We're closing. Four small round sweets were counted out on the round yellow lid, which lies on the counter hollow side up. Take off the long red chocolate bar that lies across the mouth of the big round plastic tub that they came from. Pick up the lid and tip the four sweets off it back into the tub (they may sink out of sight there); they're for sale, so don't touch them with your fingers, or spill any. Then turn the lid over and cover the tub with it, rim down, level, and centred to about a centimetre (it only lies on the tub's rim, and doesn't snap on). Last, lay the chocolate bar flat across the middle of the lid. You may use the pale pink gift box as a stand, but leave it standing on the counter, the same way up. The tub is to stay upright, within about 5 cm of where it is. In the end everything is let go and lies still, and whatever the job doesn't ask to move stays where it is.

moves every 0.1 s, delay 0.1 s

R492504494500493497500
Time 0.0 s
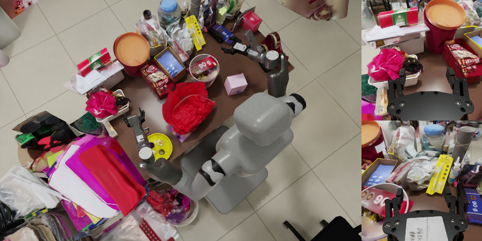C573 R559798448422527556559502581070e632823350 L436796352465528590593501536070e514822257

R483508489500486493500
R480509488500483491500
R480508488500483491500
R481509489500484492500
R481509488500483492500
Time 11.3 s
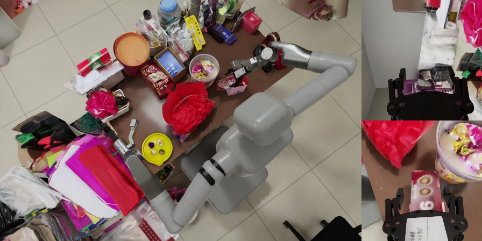C573 R565825406432571482473500596069e673746382 L402793342441514579502599483070e487787225

L536538524468534526500e469442495
L545552515467537520500e470442503
L548563500467538515500e472444511
L547569484466537509500e474447517
L543569468465534504500e476452523
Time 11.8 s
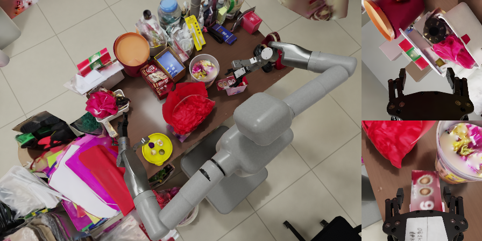C573 R565825406432571482473500596069e673746382 L424816347486546588449572454070e473762225

L535561455466530502500e479456527
L529553447467526499500e482462529
L520541442468522498500e485468530
L513529445471518498500e488474529
L508519451475513498500e491479526
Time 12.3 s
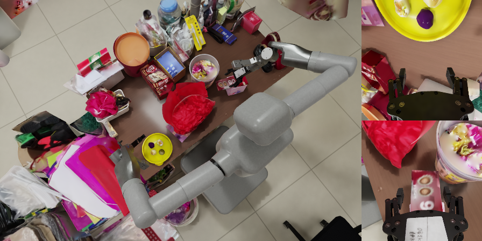C573 R565825406432571482474500596069e673746382 L440843322522587545424544452070e464742239

L504511460480509498500e493484522
L502507470486507498500e495489517
L501504482492504499500e497494510
L500502493496501500500e499498504
hold
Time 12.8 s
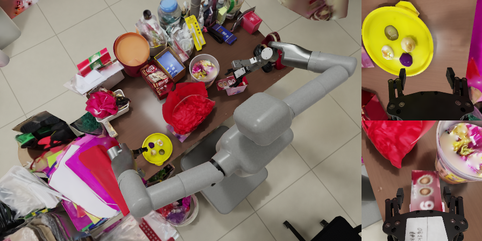C573 R565825406432571482474500596069e673746382 L442847306528594516418533453070e461736247

hold
hold
hold
L500506500500502500460
L500513501500504500460
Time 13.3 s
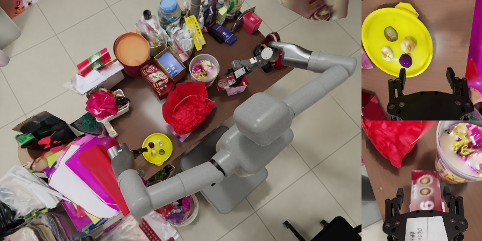C573 R565825406432571482474500596069e673746382 L442848307528595516418533453064e461736248

L501516501500505500465
L501516500500505500484e495511507
L501516500500504500494e496514504
L503517501500503499500
L505518502
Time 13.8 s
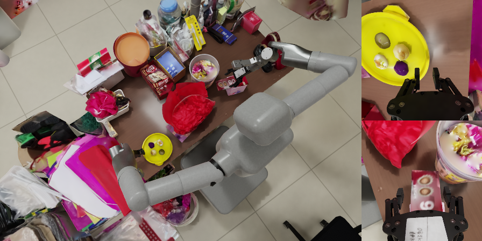C573 R565825406432571482474500596069e673746382 L442855307529595514414532460023e459739252

L505519502
L505515501e498514499
L504511500e499514495
L503508501501500499489
L502506500500500500489
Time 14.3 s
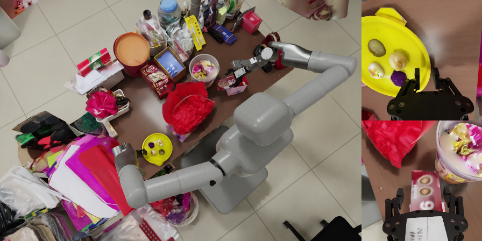C573 R565825406432571482474500596069e673746382 L444863308530595513414533461021e457744254

L502504501500500500487
L502504502500500500493
R494491497503495504500 L501502501500500500493
R487482494507491508500 Le501505496
R484478493509490510500 Le501505495
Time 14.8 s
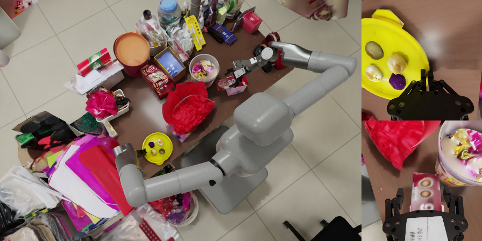C573 R563823405430569480469496595069e674746382 L444864309530595513414533461004e457745255

R485479493510490510500
R485481493510491510500 L501489499
R484482492510492510500 L501476499
R486486491509493509500 L503466502501495500498
R488489491508494508500 L506463504502491500498
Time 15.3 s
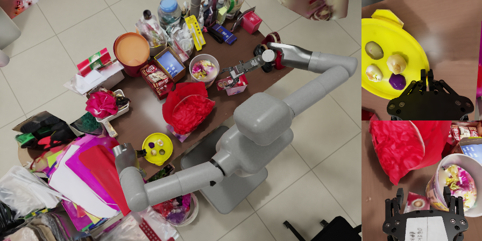C573 R554812400421558479456470585069e674746382 L445857307529595512415532458004e459745248

R490493492507496506500 L506469504502493500498
R490494492507496506500 L506468505502493500498
R489494490508495507500 L507464504502491500498
R489495490507496507500 L506465505503491501498
R489497489507496507495 L505465505503491501498
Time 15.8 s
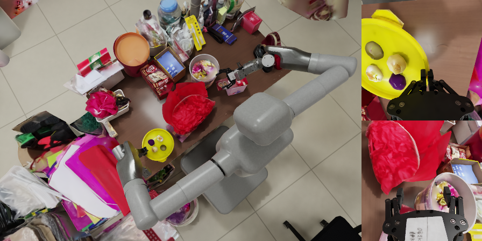C573 R549808397416551481455453576069e674746382 L449841307528594518423533445004e466744235

R489498488507496507495 L506461502501490501498e512466491
R490498488506497506500 L505459502501491501498e512448499
R489499488507497507500 L503459499500491502498e516439504
R488499487508496508500 L504462498499491502498
R490500487506497506500 L505469498499493502498
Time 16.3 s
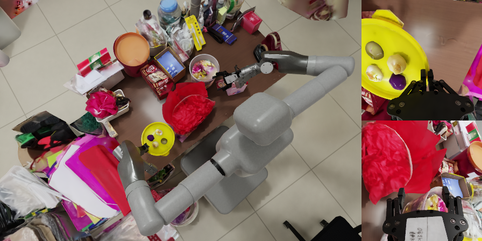C573 R544807393411544484457438566065e673748383 L453825308525594523433534434004e472728233

R489499486507497507494 L507470502500493502498
R486499484510496509494 L511468507500492501498
R490500487506497506500 L508477505499496501498e511490495
R490500487506497506500 L510483510499498501498e506498495
R486499486510497509500 L518479522502497500498
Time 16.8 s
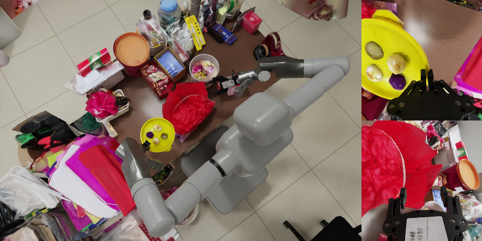C573 R538806387407534485463423552059e671752386 L456812309520595525443532424004e480713234

R484499482510496510495 L519481526501498501498
R485499482510496510495 L520487530501499501498e494503504
R491500488505498506500 L514494520e491510500
R491501489505498505500 L515498522501503499498
R488499488509497507500 L519499530
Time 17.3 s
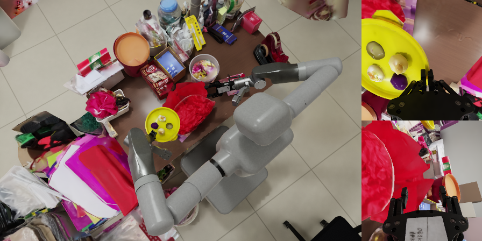C573 R531805380404522485474410534055e668761389 L465806322519594527448533421004e479713236

R490500488506497506500 L517499525
R490500489506497507494 L517500524e485511510
R488500488508497508494 L519500530e482513513
R490501489506498506500 L519499528502502499498
R491500491505498505500 L516500522
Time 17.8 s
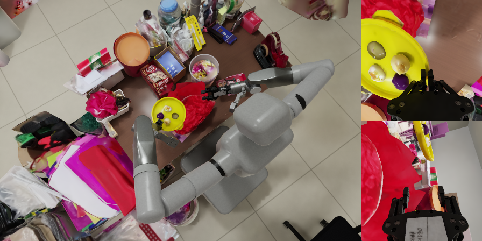C573 R526804375402513483484403520050e665768391 L472806334519594527448533421004e473714243

R492500491506498505500e495518498 L515499521e490506513
R493500492505498505500e496517498 L514499519e489511510
R494501494503499504500 L512499516502502499498
R495500496502499503500 L508499512
R495500494503499503494 L507498510
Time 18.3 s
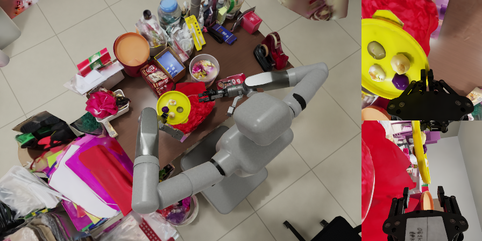C573 R522804372402507481491401510049e662775391 L477806342519594527448533422004e469716250

R495500494504498504494 L507497509e491515500
R495500494503498503500 L507498509e489519498
R495501495503499503500 L509498509
R495500495503499503500 L508498507
R495500495503499503500 L507498507e493512501
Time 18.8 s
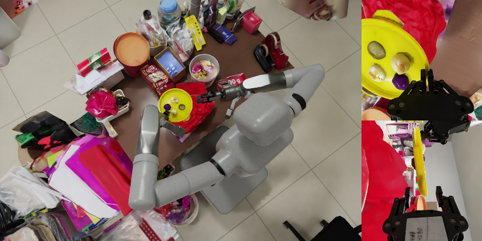C573 R519804369402502478497400503044e660779391 L480806345519594527448533422004e466719251

R496500496502499502500 L506498506e492517499
R498500498 L504498505
L502497503
L501497503
L501497503
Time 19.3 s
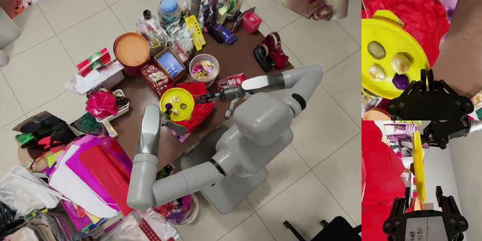C573 R518803368402501478499400500044e659781391 L481806346520594527447533422004e464722252

L501497503
L500498501
L500499501
hold
hold
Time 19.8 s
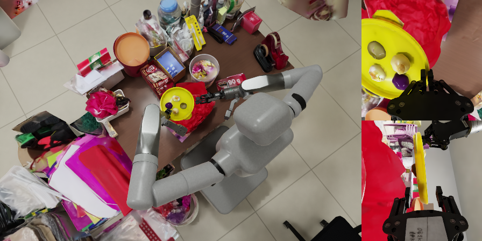C573 R518803368403501478499400501044e658781391 L481806347520594528447534423004e464723251

hold
R493501500
R488502501501500501500
R488501501
R489501501500501500493
R491500501500501500493
R493499500500500501495
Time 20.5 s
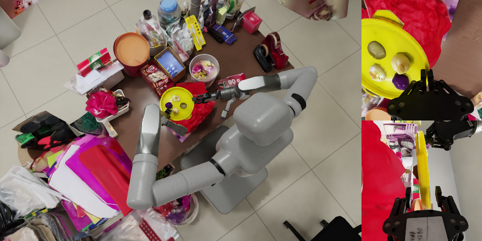C573 R513804368403500478500400500040e655785392 L481806347520594528447534423004e464723251

R495500501
R495500500500500500492
R494500499500500500493
R494500500500500500495
R495500501
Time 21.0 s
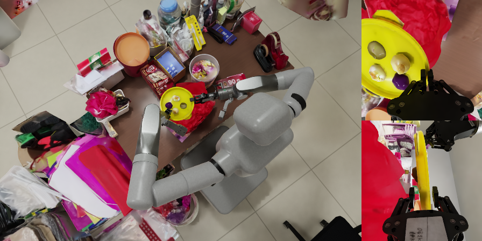C573 R510804368403500477500400500030e652788392 L481806347520594528447534423004e464723251

R498500500500500500483
R500500500500500500484
R500499500500500500490
R500499500500500500490
R500499500500500500490
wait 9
L500500499500500500514
L500499499500500500512
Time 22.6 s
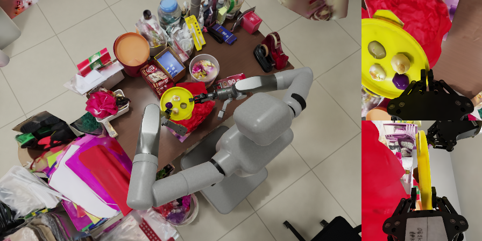C573 R509805368403501477499400499024e651788392 L481805347520594528447534423005e464723251

L499495498500500500513
L499491498500500500506e496516492
L497480495e497517487
L496471494
R510500507500501500490 L485479487
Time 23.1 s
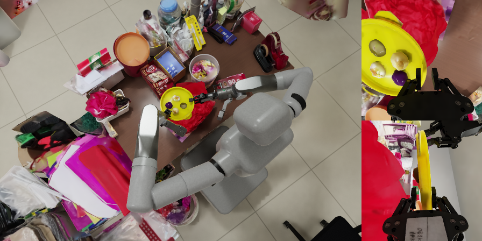C573 R509804368403500477500400499024e652788392 L481800344520594526447533422019e464727248

R519499512 L476491480
R514502508 L485498487
R517501511 L488498490
R526499516499501500490 L484498484
R526501518 L483499484e506509485
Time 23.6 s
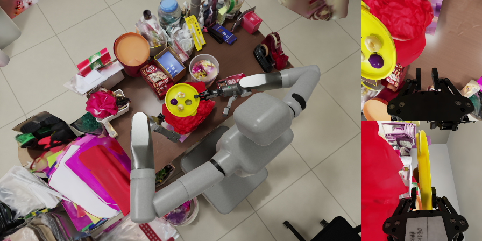C573 R517803373402499478501400500024e658781392 L472797336519594527446533423019e465734240

R526503517 L483498485e507507486
R528502520499501499490 L480497482
R524504520 L484498485
R522506521498501498490 L493499494
R524506524496501499490 Le504491498
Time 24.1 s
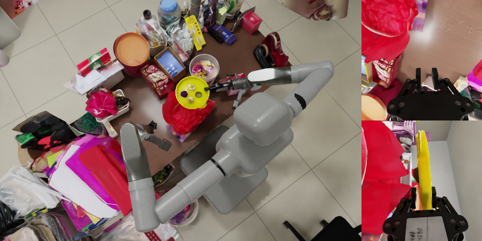C573 R530803383402499479501400502024e666768390 L464796328519594527447533422019e467740233

R521506522497502499490 Le504485499
R520508523497502498490 L498498500
R522508525496501498490 L499498500
R519508523497501498490
R518508524496502498490 Le505483500
